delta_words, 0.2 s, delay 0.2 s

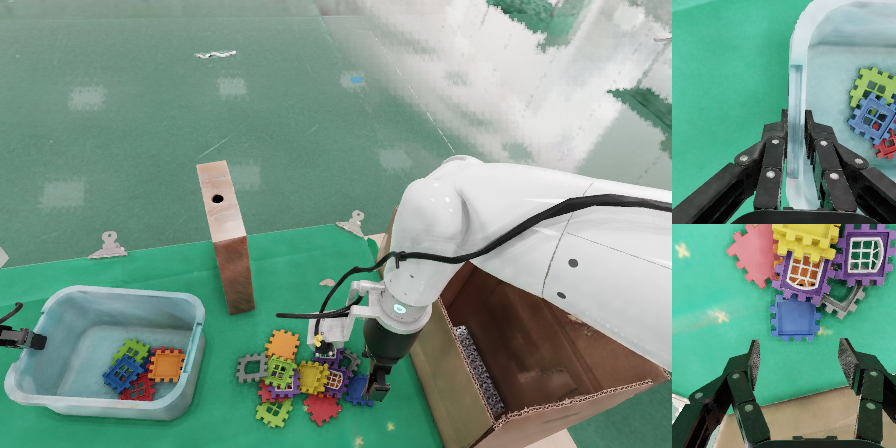R 119 668 234, -1 100 -1, 5 1 100, 64. L -408 637 255, 7 95 31, 100 -7 -3, 13. Camera 745, 8 77 64, 100 -10 0

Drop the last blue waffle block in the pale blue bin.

R right 3 down 8 near 1 tipaway 0 open 1 L close 10
